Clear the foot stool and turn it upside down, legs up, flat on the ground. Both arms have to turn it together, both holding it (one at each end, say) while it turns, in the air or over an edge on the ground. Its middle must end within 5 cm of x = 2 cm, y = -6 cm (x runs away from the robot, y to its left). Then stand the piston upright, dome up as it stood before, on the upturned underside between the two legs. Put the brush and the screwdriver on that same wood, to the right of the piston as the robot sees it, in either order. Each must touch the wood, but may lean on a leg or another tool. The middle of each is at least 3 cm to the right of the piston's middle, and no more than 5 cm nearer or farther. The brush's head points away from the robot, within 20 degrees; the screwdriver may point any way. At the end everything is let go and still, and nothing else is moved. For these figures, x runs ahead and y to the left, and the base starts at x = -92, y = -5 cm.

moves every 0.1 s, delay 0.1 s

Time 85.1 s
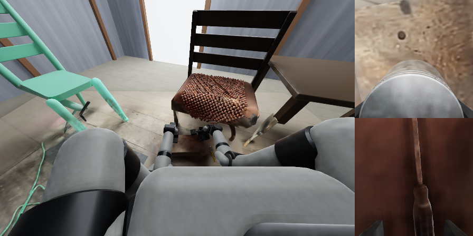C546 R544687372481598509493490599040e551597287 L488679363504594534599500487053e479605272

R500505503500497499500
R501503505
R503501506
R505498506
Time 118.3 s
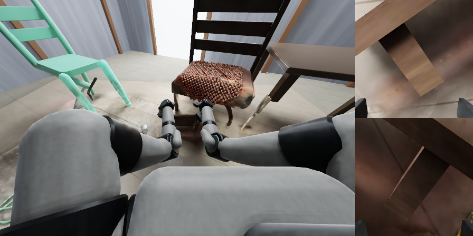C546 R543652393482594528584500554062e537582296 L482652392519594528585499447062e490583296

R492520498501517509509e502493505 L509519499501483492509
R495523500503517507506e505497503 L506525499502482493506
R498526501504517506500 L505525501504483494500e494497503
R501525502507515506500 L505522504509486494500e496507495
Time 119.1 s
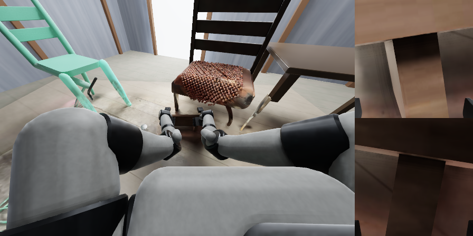C546 R541664396479584550597513519070e537581297 L485665395521584551598487482070e491582297

R498513498509505503500e502519484 L501511500509495497500e500516486
R499516494509504501494 L501512497510496498494e500519483
R502509501515505499494 L499509501515496501494
R501506502518505498495 L495509499518494503495
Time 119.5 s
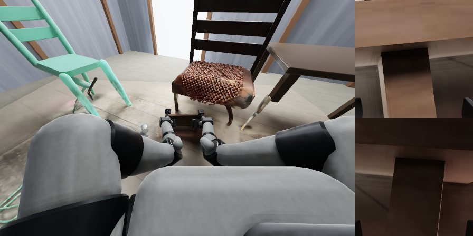C546 R541667398481573566598514513066e536587291 L487666399520572567598486485066e492587292

R498507498517504498500e506517482 L498509496517495503500
R497503498518503497494e510515485 L500506496517495503494
R501503497518504496494 L500503497518495503494e486510493
R504505494517506496494 L498501496518494504494e474501505
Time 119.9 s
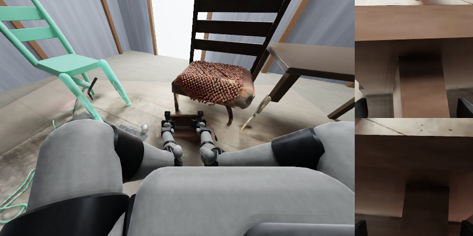C546 R539664401488551585599507510059e537592286 L485666401511551585599493491059e492592287

R503502495517506497500 L496502495517495505500
R504495501511503497500 L493498499510497504500
R504496504505501498500 L496498502505499502500
R499504499 L501504498
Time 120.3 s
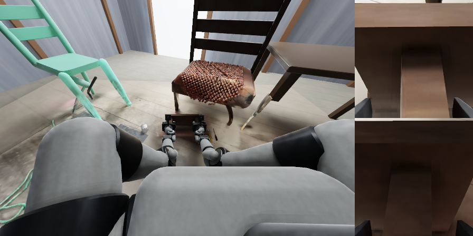C546 R541664399496536593600502504055e541593287 L485664400505536593600498496055e487592288

R498503498 L502504497
R498502499 L501505496
R498503498 L500503498
R498502499 L502502499
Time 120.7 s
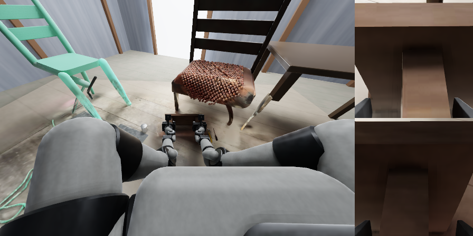C546 R541668402497536593600502503055e540597290 L484668403504535594600498496055e485597291

R498502499 L500504498
hold
R498502499 Le503502497
R499501500 Le504503497
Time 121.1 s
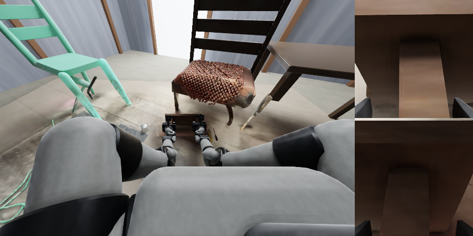C546 R541668402496536593600502503055e540597290 L484669402505536593600498496055e485597291

Le504503497
Le504503496
Le505503496
Le505504496
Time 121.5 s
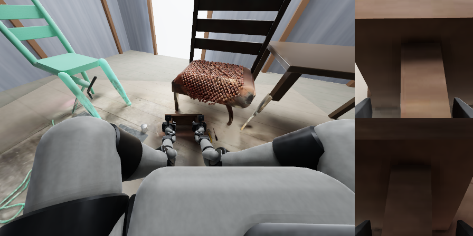C546 R540668402496536593600502503055e540597290 L484669402505535593600498496055e484596291

Le505504496
R504501499500500500494 L503501499499500500494e506504495
R507501499500500500494 L507501499499500500494e506504495
R506501500500500500488 L507501499500500500488
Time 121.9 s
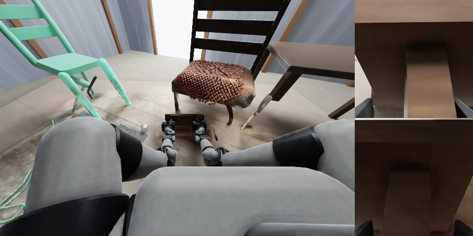C546 R541668402496536593600502503053e540597290 L483668402504535594600499496053e485597291

R502505498499500501488 L508503498500501499488
R501503499499500501488 L503503498500500499488
R502502499499500500488 L502501499500500499488
R503500500500500500488 L501500500500500500488
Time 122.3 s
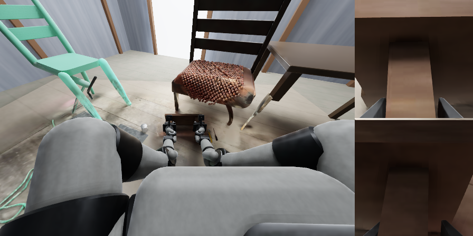C546 R541668402495535593600503504035e540597289 L485669402505535593600499496035e485597290

R504500500500500500488 L500501500500500500488
R504500501500500499488 L500500501500500500488
R504500501500501499494 L500501500500500500494
R502502499500500500494 L500501500499500500494
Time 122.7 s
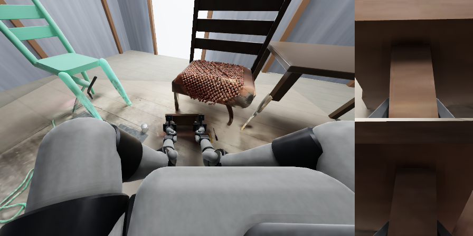C546 R540668402494535593600503505025e539598289 L486668402505535594600499495027e486597290

R503499502499500500494 L500499502498500500494
R502498504498500499504 L498496505498499500504
R502492510495501500500 L500494509495500499500
R502489514493501500500 L500490513493500500500
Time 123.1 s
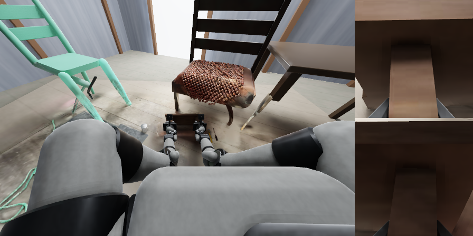C546 R540667403494538592600503505025e538597289 L486668403504538592600499496027e487597290

R502488516488500500500 L499488516488500500500
R502487517485500500500e501489514 L500487517485500500500
R502486514482500500500e503487516 L499486514482500500500
R504488509482500499500 L499486511482500500500
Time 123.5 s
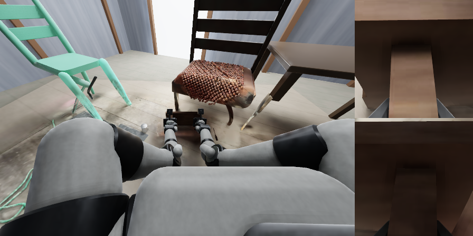C546 R540665407494553584600504504026e536595291 L486666407504553585600498496027e490595292

R502488503482500499500 L498488503482500500500e494485516
R501489498481500500500 L499488498482500500500e492485515
R499492489481500500500 L498491490482500500500
R499490486482500500500 L498491485481500500500
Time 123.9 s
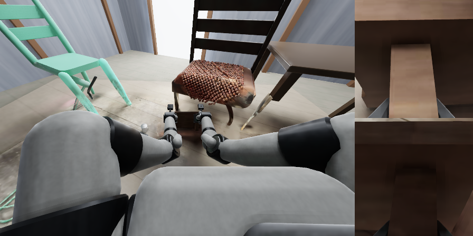C546 R541663405495577563600505503026e537588298 L487664405505577563600496497027e490588298

R499495478481500500500e505494506 L497493480482500500500
R498495475481499500500e507495506 L499494476482500500500
R502497473483500500500 L499496475483501500500
R501497475485500500500 L499497476486501500500e494499503
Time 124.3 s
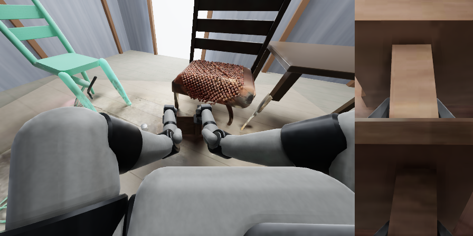C546 R540664396494591541600506502026e538585301 L486664395505591541600495499027e489585301

R502498482489500500500 L500497483490501500500e493500502
R500497486492500500500 L498498488493500500500
R499498488494499500500 L499498490494500500500
R498498490495499501500 L498497492495500501500
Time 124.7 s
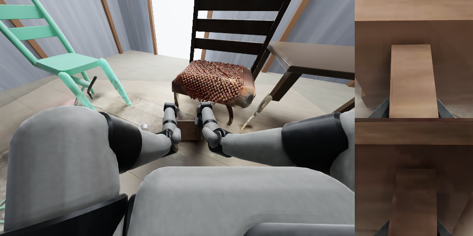C546 R541664386495597524600505500026e539584302 L487665385506597523600494499027e488584301

R498499492496500501500 L497497494496500501500
R498499493496500501500 L497497496498500501500
R498498495497500501500 L497497497498500501500
R498498495497500501500 L498498497498500500500
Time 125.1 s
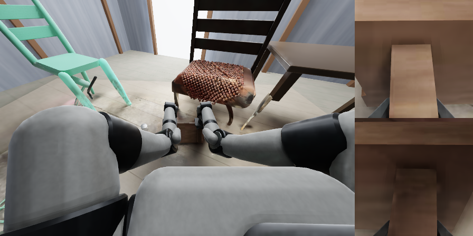C546 R541665381494598516600506500026e539585301 L487666380505599516600494500027e488584301

R499499494497500501500 L500498497498501500500
R498498495497500501500 L499497497498501500500
R498498497 L498497500
R498497501 L498497503
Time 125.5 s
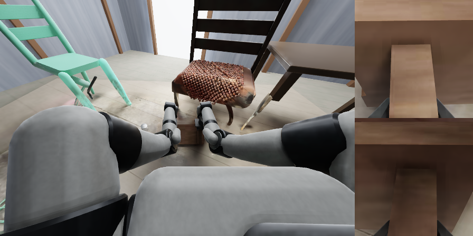C546 R541665378494599512600506500026e539585301 L487666377506599511600494500027e488585301

R498497502 L498496505
R497497502 L498496504
R497497502 L498496504
R497497502 L498496505
R498498502 L498497504
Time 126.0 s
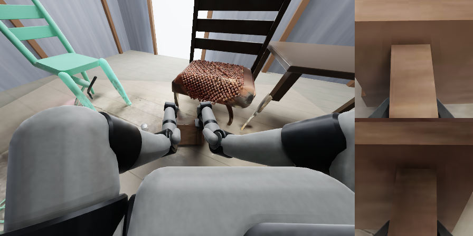C546 R541665378494599512600506500026e539585301 L487666377506599511600494500027e488585301

R499498502 L499497504
R499499501 L499498503
L499500502
L499500501
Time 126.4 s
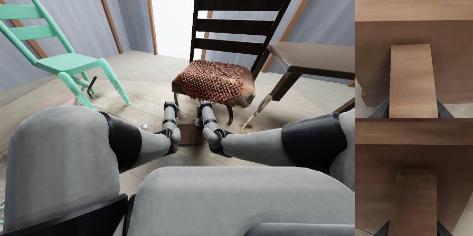C546 R541665379494599512600506500026e539584301 L487665378506599511600494500027e488584302

hold
B503503500
B506506500
B509510500
B512512500
B513513500
B514514500
B514514500
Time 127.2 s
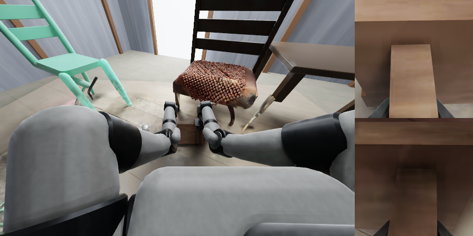C546 R541665372494599512600506499026e538584294 L487665371506599511600494499027e487584295

B514514500
B513514500
B513513500
B513513500
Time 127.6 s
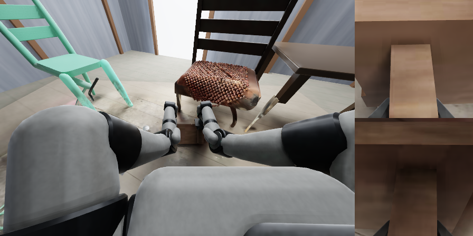C545 R543661377494599512600506499026e540580300 L489661377506599511600494499027e489580301

B514513500
B514514500
B514514500
B513514500
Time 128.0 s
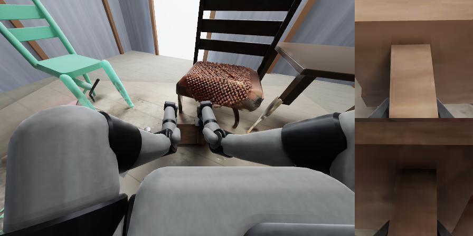C546 R543661377494599512600506499026e541580300 L489661377506599511600494499027e489580300

B513514500
B513514500
B514513500
B514513500
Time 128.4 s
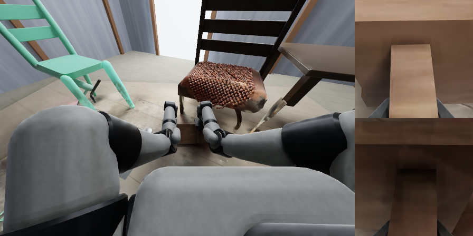C546 R541659378494599512600506499026e538579301 L486660377506599511600494499027e487578301

B514513500
B514514500
B513514500
B513514500
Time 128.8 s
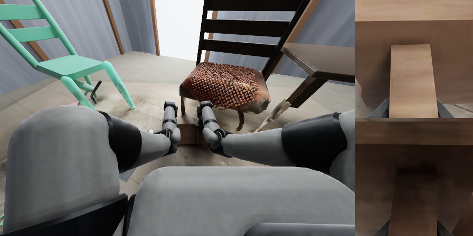C546 R542662376494599512600506500026e541582299 L488663375506599511600494499027e489582299

B513514500
B514514500
B514514500
B514514500
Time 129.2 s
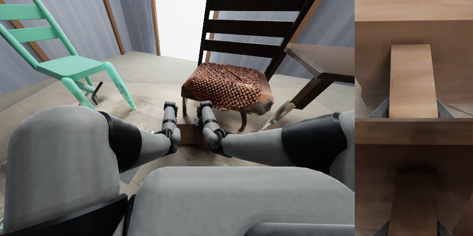C546 R543660375494599512600506500026e541580298 L489661375506599511600494499027e489580298

B514513500
B513513500
B513513500
B510510500
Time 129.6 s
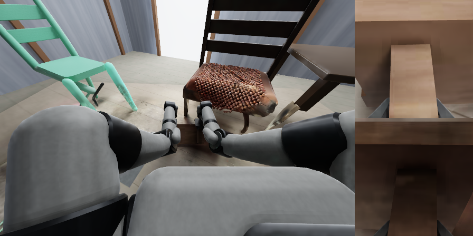C546 R544662376494599512600506500026e542581298 L490662375506599511600494499027e490581299

B507507500
B504504500
hold
hold
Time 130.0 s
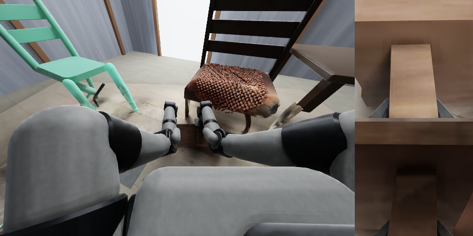C547 R541664373494599512600506500026e539584296 L487665373506599511600494499027e487583296

hold
R500506494499500498506 L499506496500499503506
R500512490499500495500 L498512491500499505500
R502517496504501494500 L499517497505500505500
R501520505509501496500 L499520503508500503500
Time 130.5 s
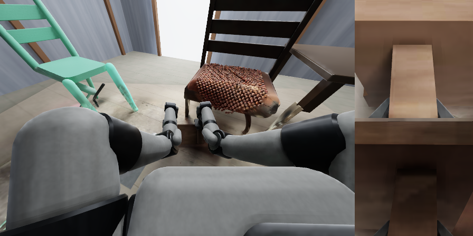C547 R541665373496599513600504499026e538585295 L486666372503599514600497500027e488585295

R503521513513500497500 L501521511512499502500
R502523514514500498500 L502524512513499501500
R501525511513500499500 L502524510512499500500
R503524506511501499500 L503524504509500500500
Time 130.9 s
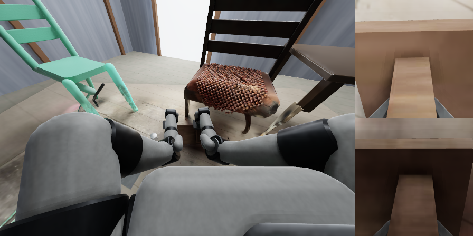C547 R540669379498595530600502501025e536588292 L485671379500595531600500499026e489589291

R504522503508501499500 L503521501507499499500
R504517498504501499500 L503516496503499499500
R504516496502501499500e509506497 L503515495502499499500e494505497
R504516497503502499500e509506497 L504516496502500500500e492504499
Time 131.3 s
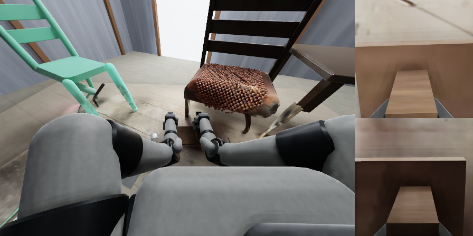C547 R539674384498590543600502501025e536590290 L485675384500590544600500500025e489590290

R506518496503501498500 L501516497503500500500
R504515497503501498500 L502517493501500500500
R504513499504501499500 L503515496502499499500
R504513499503501500500 L503515496502499499506
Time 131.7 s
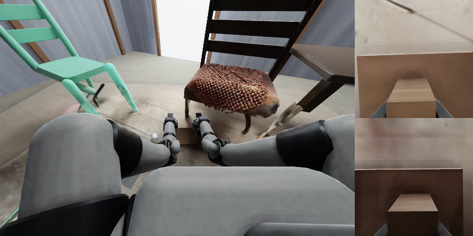C547 R540677385499588548600501501025e538590290 L485678385500587549600500499025e486591290

R504512498502501500500 L503513495
R504510495 L503510494
R504506496 L503507494
R503506496 L503507494
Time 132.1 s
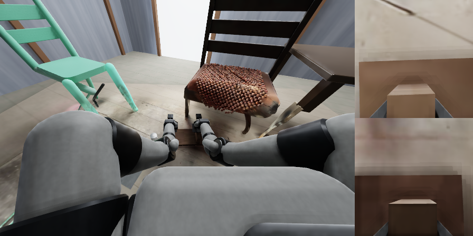C547 R540679386498586550600501501025e539590291 L485680386500586551600500499025e485589292

R503505497 L503507494
R503506496 L502507494
R503505496 L502507493
R503505497 L503507493
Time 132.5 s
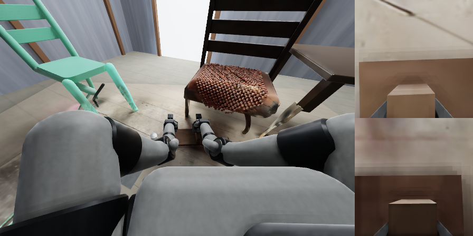C547 R540679386499586551600501501025e540590291 L485680386500586551600500499025e485589292

R502506496 L503507493
R503505496 L503504496
R503504496 L502503497
R503505496 L501503497
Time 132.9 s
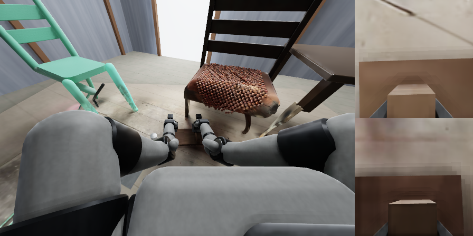C547 R540679386499586551600501501025e540589291 L485680386500586551600500500025e485589292

R502505496 L501503497
R503504497 L500503497
R503504497 L500504496
R503504496 L500504497
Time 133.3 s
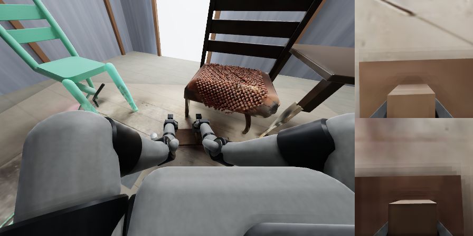C547 R540679386499586551600501500025e540590291 L485680386500586552600500500025e485589292

R502504496 L500503497
R501505496 L501502498
R501505496 L500502498
R502504497 L500502499
